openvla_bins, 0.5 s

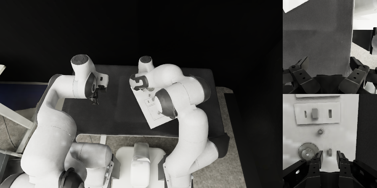R 22 -48 1279, -1 48 88, -93 32 -18, 30. L -251 13 972, 0 47 88, -3 88 -47, 85. Camera 1177, 1 -48 -88

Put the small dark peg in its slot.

128 130 132 128 128 128 90 128 128 128 128 128 128 255
